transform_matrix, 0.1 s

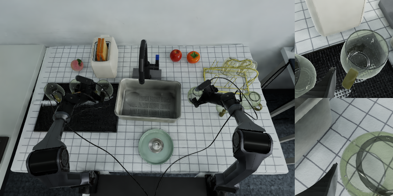R 440 -251 68, 51 37 -78, 60 -80 1, 99. L 420 295 142, 64 -22 -74, -31 -95 1, 99. Camera 9 -1 937, 42 3 -91, 3 -100 -2
right matrix: 0.619 0.600 0.507 0.440 0.475 -0.800 0.367 -0.251 0.625 0.013 -0.780 0.068; gripper: 0.099
left matrix: 0.701 -0.310 0.642 0.420 -0.223 -0.951 -0.216 0.295 0.677 0.009 -0.736 0.142; gripper: 0.099

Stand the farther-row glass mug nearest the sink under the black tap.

right matrix: 0.613 0.595 0.519 0.440 0.457 -0.803 0.382 -0.248 0.645 0.003 -0.764 0.078; gripper: 0.100
left matrix: 0.701 -0.311 0.642 0.420 -0.224 -0.950 -0.216 0.295 0.677 0.007 -0.736 0.142; gripper: 0.100
